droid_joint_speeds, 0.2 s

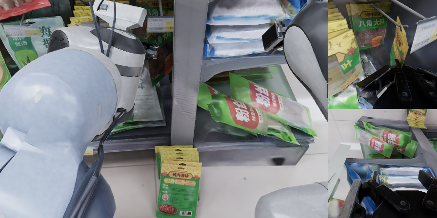R joints 3 -70 1 -148 -3 106 2, 289 -252 667, 47 -3 -88, -3 100 -4, 88. L joints 10 -27 -35 -148 -98 156 -94, 494 26 512, 62 -53 -57, -56 -81 15, 4. Camera -212 59 1130, 62 -6 -78, -10 -100 0

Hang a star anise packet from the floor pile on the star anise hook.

[0.00, 0.00, 0.00, 0.00, 0.00, 0.00, 0.00, 0.00, 0.07, 0.11, -0.17, 0.09, -0.71, 0.25, 0.72, 1.00]
